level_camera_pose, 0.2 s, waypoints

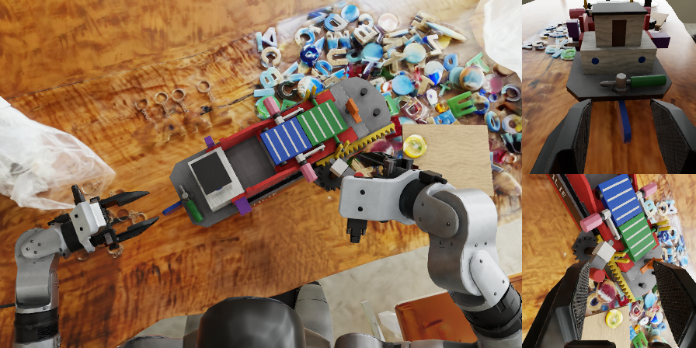R 135 616 141, -43 78 46, 7 -47 88, 44. L -184 741 116, 89 21 41, 41 2 -91, 40. Camera 846, 0 97 23, 100 0 0
R534654285457578546507453588044 L454685279589521541541502409040

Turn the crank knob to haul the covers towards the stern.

R539655285451577540529472591044 L454685279589521541542502409040
